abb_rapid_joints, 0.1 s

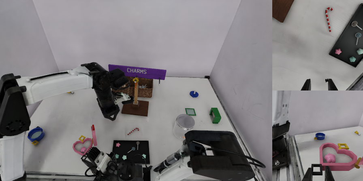R joints 89 126 60 63 24 -1, 78 155 141, 42 91 -4, 91 -42 4, 16. L joints -48 114 103 -72 1 13, 273 93 147, 7 -10 -99, -88 -48 -2, 24. Camera -163 -11 691, 75 0 -67, 2 -100 2
T_ROB_R: MoveAbsJ [89.0,125.6,59.9,62.7,23.9,-1.1], vmax, fine, tool0;
T_ROB_R: g_MoveTo 15.9;
T_ROB_L: MoveAbsJ [-48.2,113.7,103.0,-72.0,1.0,13.0], vmax, fine, tool0;
T_ROB_L: g_MoveTo 23.9;

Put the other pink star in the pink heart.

T_ROB_R: g_MoveTo 3.6;
T_ROB_L: MoveAbsJ [-51.3,114.4,98.0,-68.7,1.0,24.9], vmax, fine, tool0;
T_ROB_L: g_MoveTo 24.3;
